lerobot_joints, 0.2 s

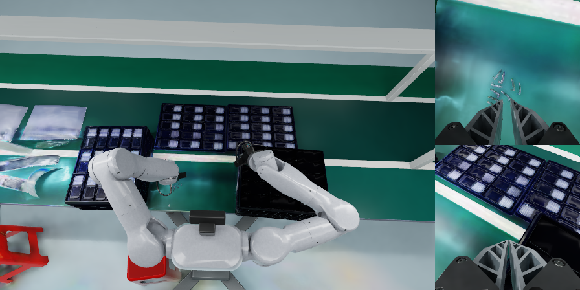R joints -2 -18 7 -129 127 48 -45, 418 -135 279, 53 29 -80, 48 -88 0, 0. L joints 137 66 -102 -124 -177 -2 25, 343 202 100, 21 5 -98, 20 -98 -1, 8. Camera -80 -26 1338, 46 1 -89, 3 -100 1
{"right_j1.pos": -2.2, "right_j2.pos": -18.1, "right_j3.pos": 7.5, "right_j4.pos": -128.7, "right_j5.pos": 127.3, "right_j6.pos": 48.5, "right_j7.pos": -45.1, "right_grip.pos": 0, "left_j1.pos": 136.8, "left_j2.pos": 66.4, "left_j3.pos": -101.7, "left_j4.pos": -123.7, "left_j5.pos": -176.6, "left_j6.pos": -2.1, "left_j7.pos": 25.1, "left_grip.pos": 9}

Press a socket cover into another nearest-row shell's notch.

{"right_j1.pos": -2.2, "right_j2.pos": -18.1, "right_j3.pos": 7.5, "right_j4.pos": -128.7, "right_j5.pos": 127.3, "right_j6.pos": 48.5, "right_j7.pos": -45.1, "right_grip.pos": 0, "left_j1.pos": 148.8, "left_j2.pos": 67.4, "left_j3.pos": -107.4, "left_j4.pos": -118.5, "left_j5.pos": -176.7, "left_j6.pos": -7.3, "left_j7.pos": 26.7, "left_grip.pos": 8}
